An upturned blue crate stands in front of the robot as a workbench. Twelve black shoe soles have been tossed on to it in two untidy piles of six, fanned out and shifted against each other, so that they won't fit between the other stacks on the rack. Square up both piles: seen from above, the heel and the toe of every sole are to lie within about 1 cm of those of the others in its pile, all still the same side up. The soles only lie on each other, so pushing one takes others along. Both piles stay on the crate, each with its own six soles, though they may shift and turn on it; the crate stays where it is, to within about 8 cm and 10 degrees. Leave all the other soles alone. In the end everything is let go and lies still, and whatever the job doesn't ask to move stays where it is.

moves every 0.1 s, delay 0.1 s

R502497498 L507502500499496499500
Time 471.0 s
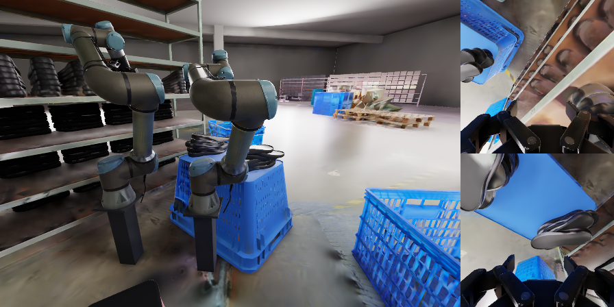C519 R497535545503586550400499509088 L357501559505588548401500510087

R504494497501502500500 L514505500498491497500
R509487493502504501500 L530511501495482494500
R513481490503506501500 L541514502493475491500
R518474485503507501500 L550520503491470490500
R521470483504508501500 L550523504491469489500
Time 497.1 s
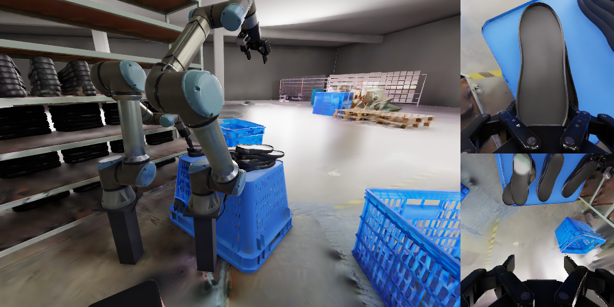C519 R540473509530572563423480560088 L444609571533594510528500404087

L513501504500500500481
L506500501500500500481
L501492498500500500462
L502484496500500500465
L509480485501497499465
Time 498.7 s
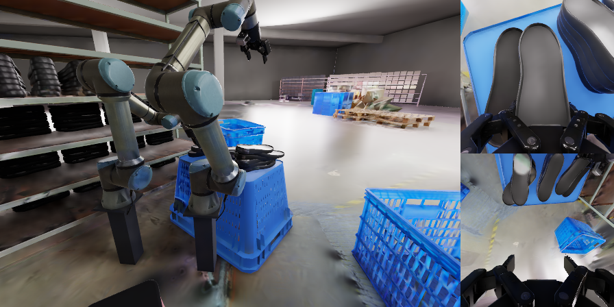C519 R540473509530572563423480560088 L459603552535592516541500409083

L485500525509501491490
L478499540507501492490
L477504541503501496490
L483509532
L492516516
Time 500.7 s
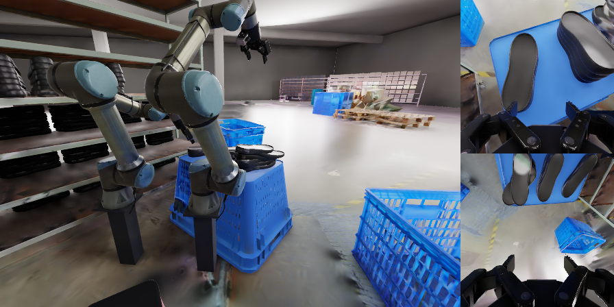C519 R540473509530572563423480560088 L450584543536591521548502412087

L547493451494493507500
L548494451494493507500
L545496454494493507500
L543496456495494506500
L532497467496495504500
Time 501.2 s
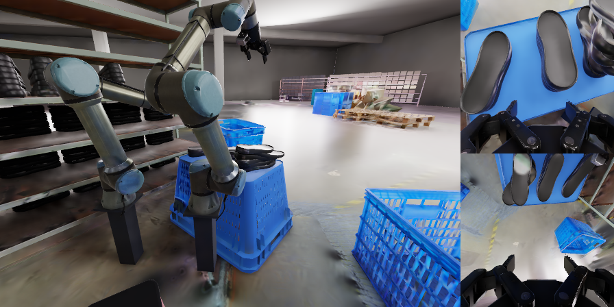C519 R540473509530572563423480560088 L472581520523596516558500418087

L523498476497497503500
L510500490
L504500496
hold
hold
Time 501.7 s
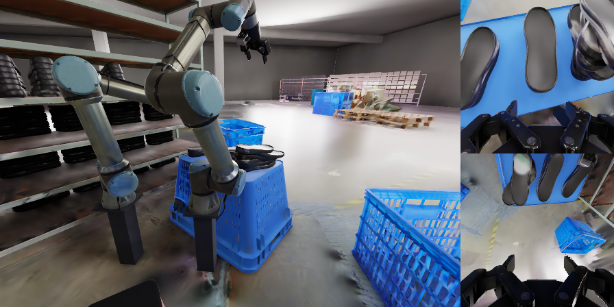C519 R540473509530572563423480560088 L476581515521597514559499419087

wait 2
L501510500501500500500
L501520500501499499500
L503537500502499498500
L503547500502499497500
L512547506
L520539512501500498500
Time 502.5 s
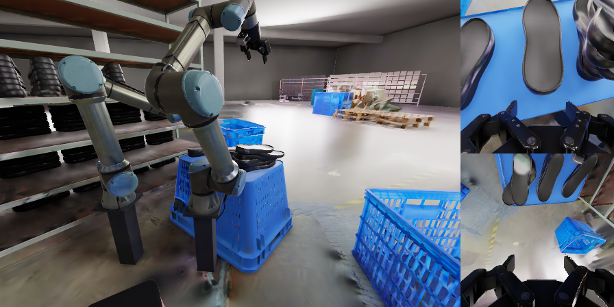C519 R540473509530572563423480560088 L479598517524596517560500420087

L529524519
L532512521
L530504520
L525503516
L519502513
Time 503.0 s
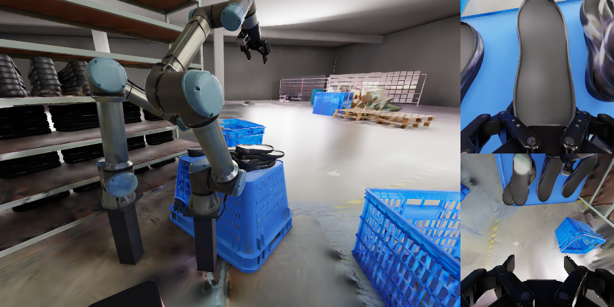C519 R540473509530572563423480560088 L490603525524595517560499420087

L518501512
L511501507500500500481
L505501503500500500481
L498491502500500500462
L495482504500501500464
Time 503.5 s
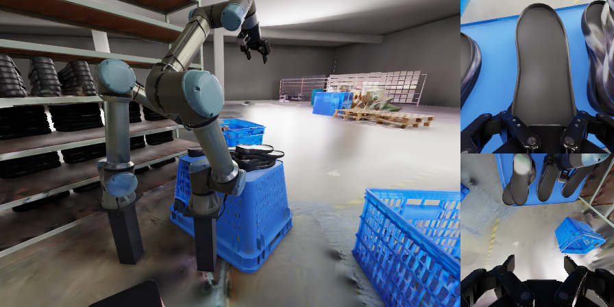C519 R540473509530572563423480560088 L495603528524595517560499420084

L480479517501503499465
L468482529502505498465
L454491540502506498490
L452496543502507497490
L460500535501506498490
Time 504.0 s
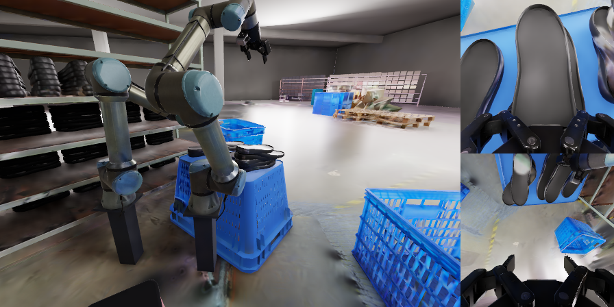C519 R540473509530572563423480560088 L479597541527595517554500416084

L472499526501504498490
L488499512
L494499505
hold
hold
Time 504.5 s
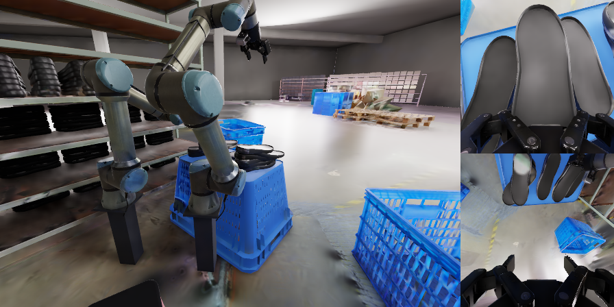C519 R540473509530572563423480560088 L472597547529594516551499414084

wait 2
L495499505501501500490
L488499511
L473500524500504500490
L463500533500505500490
L455501540500507501490
L455501539500506501490
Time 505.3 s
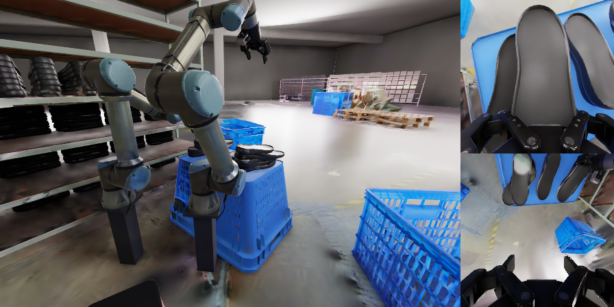C519 R540473509530572563423480560088 L460598558530594515545500411084

L466505530500505501490
L477510521500503500490
L491516509
L496518504
L501513500499500500514
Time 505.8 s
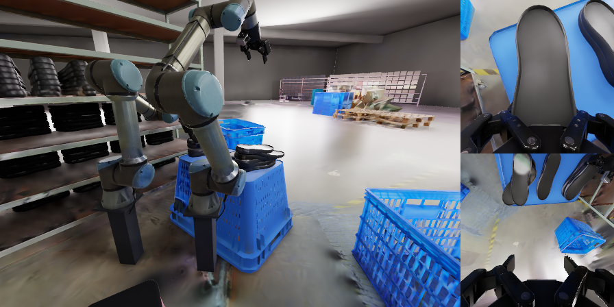C519 R540473509530572563423480560088 L450602567530594514541500409084

L501506500
L493495497
L486488494
L472475488
L464468485
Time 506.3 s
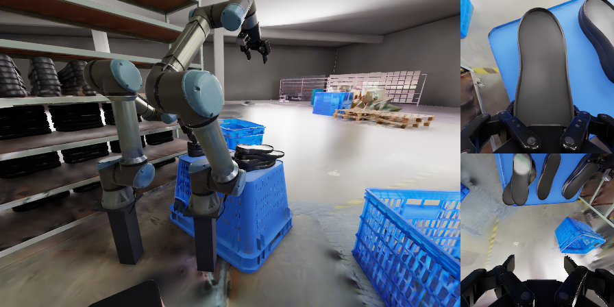C519 R540473509530572563423480560088 L446599565530594513541500409087

L470468479
L484474475500498500500
L513485463500496500500
L531491455500494500500
L547499447500493500500
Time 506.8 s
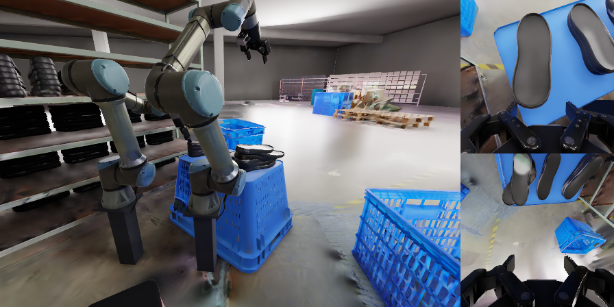C519 R540473509530572563423480560088 L443588551530594515545500410087

L548502446500493500500
L550508444500493500500
L549511444500493500500
L547514446500492500500
L545514449500493500500
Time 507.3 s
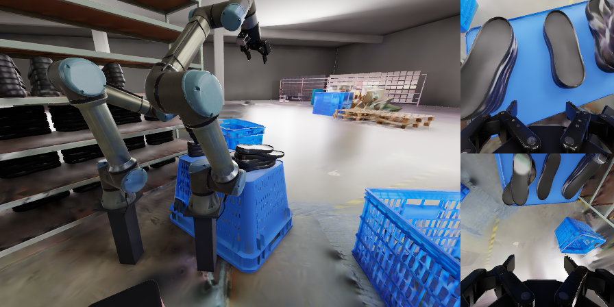C519 R540473509530572563423480560088 L465591526528594519555500416087

L534511462500495500500
L525508472499497500500
L511504488
L505502495
hold
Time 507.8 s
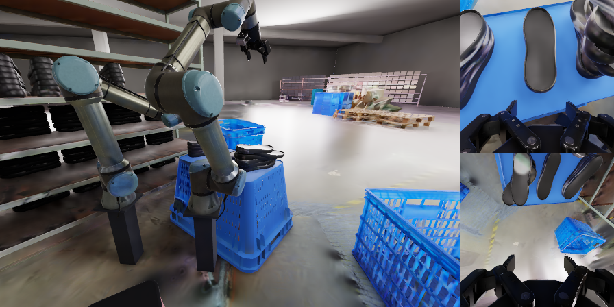C519 R540473509530572563423480560088 L476594514528594520559500419087

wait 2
L501511501501499500500
L502520502
L505538503502500499500
L506546505502500498500
L514546510
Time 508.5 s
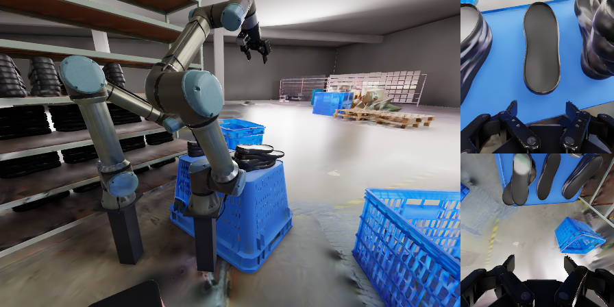C519 R540473509530572563423480560088 L478607516529593522560501420087

L521537515501500499500
L530521520
L532510522
L530501520
L523502516
